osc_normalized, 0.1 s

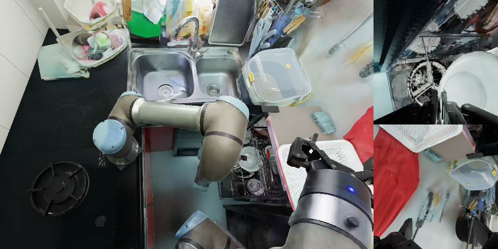R 290 -182 1081, 94 -4 -33, -7 94 -32, 87. L 468 -161 333, 53 -25 -81, 42 -76 51, 6. Camera -2 2 1373, 35 19 -92, 68 -73 10

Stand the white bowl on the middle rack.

[0.000, 0.000, 0.000, 0.000, 0.000, 0.000, -1.00, 0.032, -0.038, -0.026, 0.026, 0.025, 0.005, 0.99]
